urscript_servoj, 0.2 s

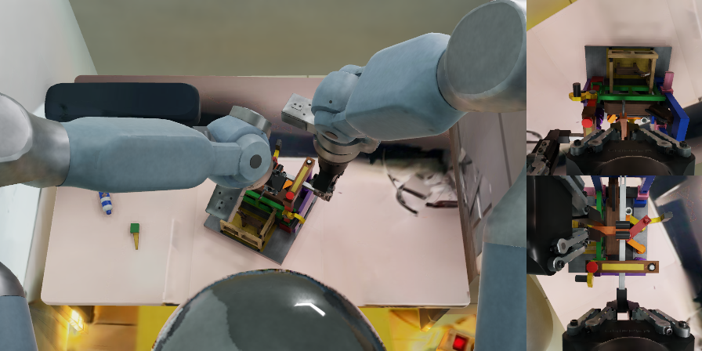R joints 57 79 -131 91 115 -30 -11, 469 -155 145, 0 1 -100, 82 -57 -1, 14. L joints -40 -79 97 -90 41 -23 34, 501 -58 148, 28 -20 -94, 57 82 -1, 10. Camera 5 8 1215, 43 -5 -90, -11 -99 0
servoj([0.9991, 1.3798, -2.2863, 1.5915, 1.9997, -0.5225, -0.1918]) # right
rq_move(221) # right
servoj([-0.6943, -1.3701, 1.6953, -1.5712, 0.7211, -0.3993, 0.5874]) # left
rq_move(231) # left

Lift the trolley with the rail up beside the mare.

servoj([0.9977, 1.3875, -2.2823, 1.5833, 2.0062, -0.5275, -0.1937]) # right
rq_move(255) # right
rq_move(255) # left
